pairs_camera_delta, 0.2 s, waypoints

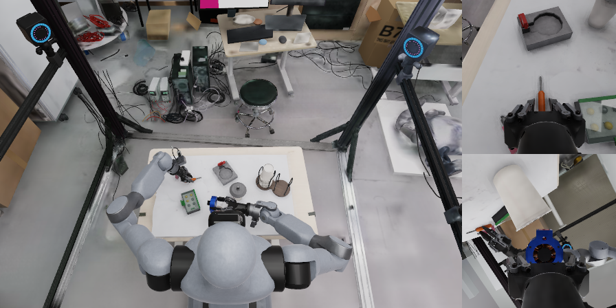R -93 251 1381, -98 -15 10, -16 46 -87, 76. L -233 151 1618, 39 39 83, 28 81 -52, 32. Camera 1459, 0 -54 -84

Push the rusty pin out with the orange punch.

R: position x=+2 y=-1 z=-8 rotation rx=-1.9 ry=+1.4 rz=+0.3 grip=-41 | L: position x=-2 y=-3 z=-5 rotation rx=+0.0 ry=-0.2 rz=-0.1 grip=+1
